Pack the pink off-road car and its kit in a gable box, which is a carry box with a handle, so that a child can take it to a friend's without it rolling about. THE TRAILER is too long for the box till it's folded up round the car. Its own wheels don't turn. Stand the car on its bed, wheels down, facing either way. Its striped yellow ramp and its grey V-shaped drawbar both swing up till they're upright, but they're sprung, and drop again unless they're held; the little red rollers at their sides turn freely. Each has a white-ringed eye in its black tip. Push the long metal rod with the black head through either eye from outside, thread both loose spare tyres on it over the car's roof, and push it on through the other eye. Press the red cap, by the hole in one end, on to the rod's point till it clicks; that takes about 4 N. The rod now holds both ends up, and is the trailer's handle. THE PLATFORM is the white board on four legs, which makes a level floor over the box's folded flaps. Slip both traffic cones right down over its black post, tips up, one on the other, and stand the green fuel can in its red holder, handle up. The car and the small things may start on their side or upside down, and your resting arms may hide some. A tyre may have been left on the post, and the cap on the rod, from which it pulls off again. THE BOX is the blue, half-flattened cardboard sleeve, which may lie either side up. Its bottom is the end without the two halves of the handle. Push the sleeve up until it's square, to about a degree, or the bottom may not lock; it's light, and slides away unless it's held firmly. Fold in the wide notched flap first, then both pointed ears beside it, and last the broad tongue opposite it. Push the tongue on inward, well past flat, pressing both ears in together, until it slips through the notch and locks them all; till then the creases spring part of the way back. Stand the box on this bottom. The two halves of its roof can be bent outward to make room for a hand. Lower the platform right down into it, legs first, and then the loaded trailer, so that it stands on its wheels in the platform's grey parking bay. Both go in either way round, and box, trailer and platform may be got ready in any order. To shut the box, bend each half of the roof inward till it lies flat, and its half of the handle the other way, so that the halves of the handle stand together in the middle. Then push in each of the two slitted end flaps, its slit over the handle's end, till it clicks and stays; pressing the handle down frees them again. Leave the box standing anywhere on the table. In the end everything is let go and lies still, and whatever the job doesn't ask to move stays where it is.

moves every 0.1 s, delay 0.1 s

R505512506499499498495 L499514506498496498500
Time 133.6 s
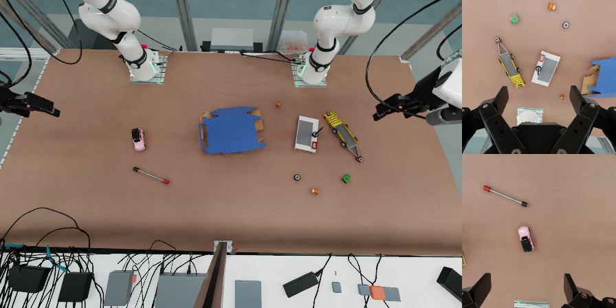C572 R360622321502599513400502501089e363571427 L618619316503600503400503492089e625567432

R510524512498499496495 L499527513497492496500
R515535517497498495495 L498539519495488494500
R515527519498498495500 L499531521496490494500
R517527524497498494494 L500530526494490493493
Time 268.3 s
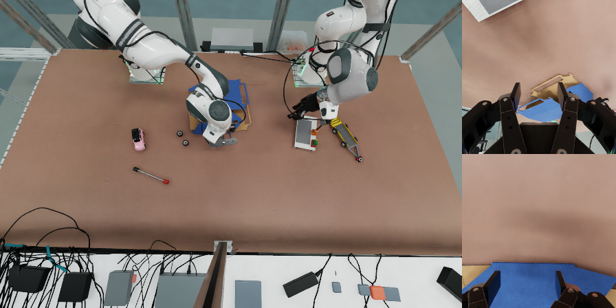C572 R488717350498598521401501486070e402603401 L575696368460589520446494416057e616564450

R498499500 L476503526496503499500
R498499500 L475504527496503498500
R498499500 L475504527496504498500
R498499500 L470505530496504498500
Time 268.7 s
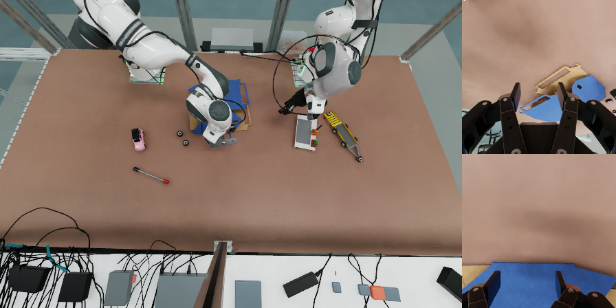C572 R488717350498598521401501486070e402603401 L566697375463591520439493421057e614564454

R498499500 L477504525497502498500
R498499500 L476504526497502498500
R498499500 L475505527497502497500
R498499500 L470505530497503497500
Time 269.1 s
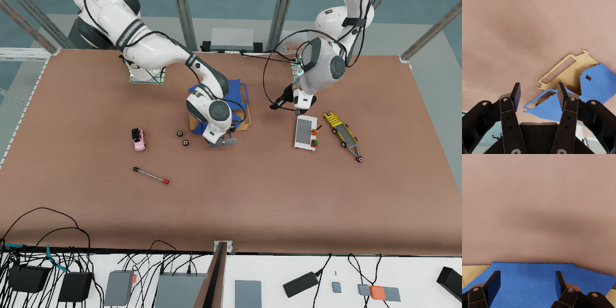C572 R488717350498598521401501486070e402603401 L555699383466592521432492428057e613565456

R498500500 L477505525497501498500
R498500500 L475505525497501498505
R498500500 L474506525498502498505
L470507528498503497505
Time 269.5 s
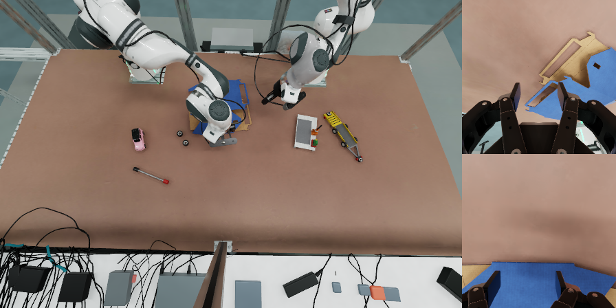C572 R488717350498598521401501486070e401603402 L546700390470593521426491433060e611565458

L476506523
L472506523499502498500
L469506523500503498500
L464508526500504498500
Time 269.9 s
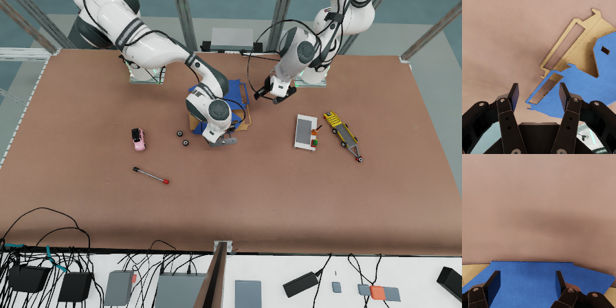C572 R487717350498598521401501486070e401603402 L538701397474594520422491438062e610565460

L471507521501503498500
L470508522502504499500
L469509522502504498500
L464510525501505498500
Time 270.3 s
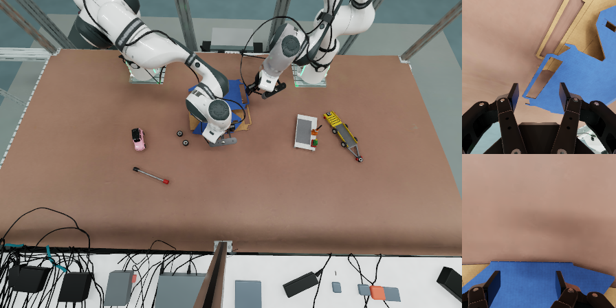C572 R487717350498598521401501486070e401603402 L529702404477595520417491445062e609565457

L469508521502503499500
L466507524503504499500
L466508525503505499500
L461508528502505499500
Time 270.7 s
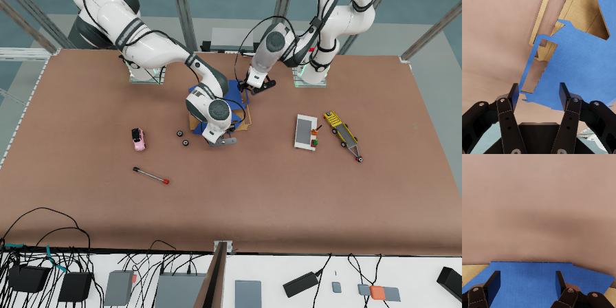C572 R487717350498598521401501486070e401603402 L520704410481596520413493451062e609566448

L467507524503503500500
L466507526504503500500
L467508525503504499500
L463508526502506498500
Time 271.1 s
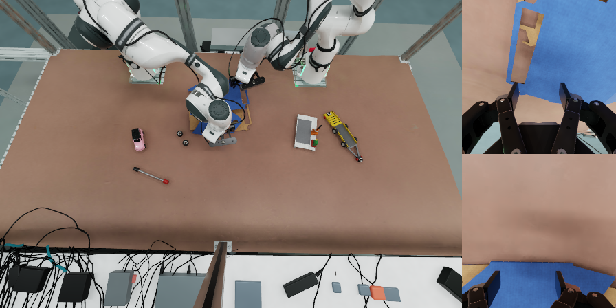C572 R487717350498598521401501486070e401603402 L511706417484596521409494458062e607568436

L469506521503504498500
L467506523503504498506
L467507523503504497506
L464507525502506496505
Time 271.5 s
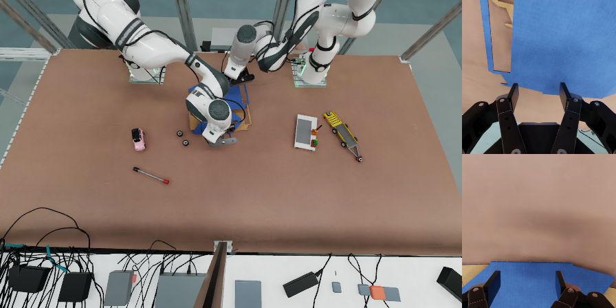C572 R487717350498598521401501486070e401603402 L501707424486597522406494466066e602572428

L472505521502504497500
L470505522502504497500
L469505522502505497500
L466505522502505496500
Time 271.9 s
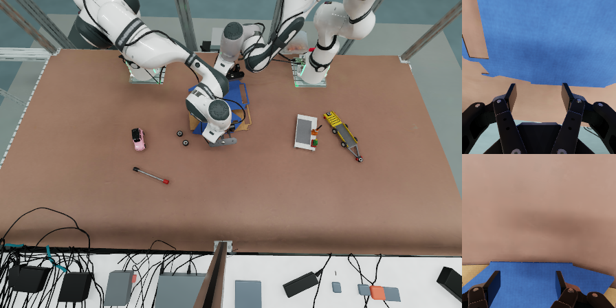C572 R487717350498598521401501486070e401603402 L492709431489597523404495473068e595577424

L471504519502504496500
L473504517502503496500
L476504514502502497500
L479503511501502497500
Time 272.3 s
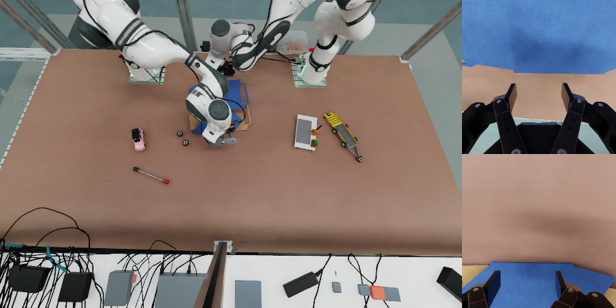C572 R487717350498598521401501486070e401603402 L483711438492597525402497480068e588582422

L482502510501501497500
L485500508501501497500
L487499507
L489499505
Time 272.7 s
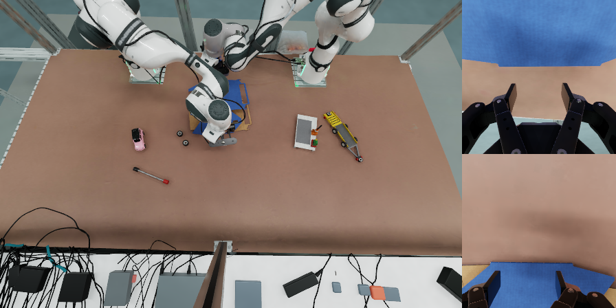C572 R487717350498598521401501486070e401603402 L478712441494597526401499484068e584586421

L490499504500499498500
L491499504500500498500
L491498505
L493498504
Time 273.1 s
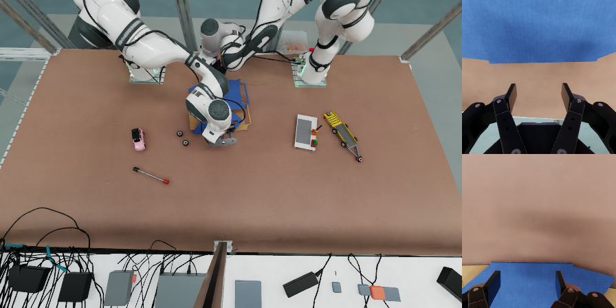C572 R487717350498598521401501486070e401603402 L476713443495597526401499486068e581588421

L495497502
L497497500500498498500
L498497499500498498500
L499497499500498498500
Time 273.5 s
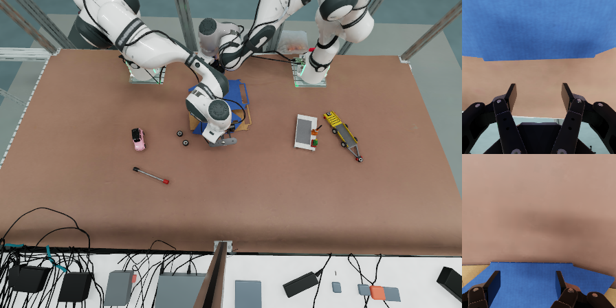C572 R487717350498598521401501486070e401603402 L474713444495597526401499487068e580589421

L499497500500498498500
L499497500
L499498501
L499499501
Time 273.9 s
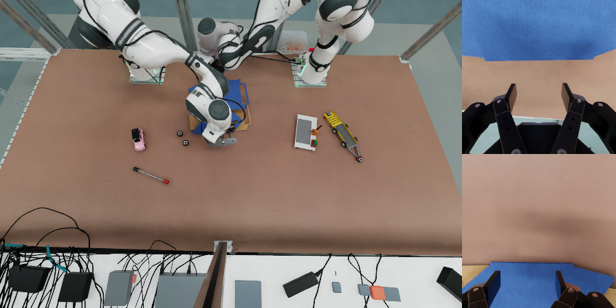C572 R487717350498598521401501486070e401603402 L474712443496597525401500486068e580589421

hold
hold
hold
hold
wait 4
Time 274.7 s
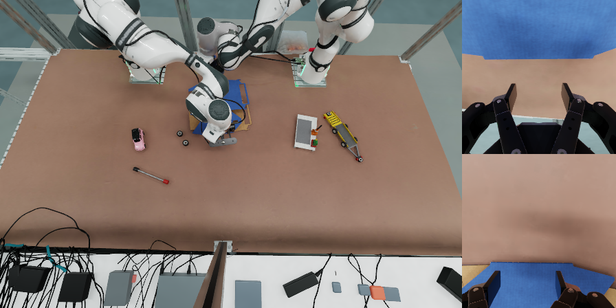C572 R487717350498598521401501486070e401603402 L474712444497597526401500485068e580589421

hold
R500515503 L502514499
R499530505 L502529498
R499543507 L503543497
R499544507 L501538497
R500539506 L499527499
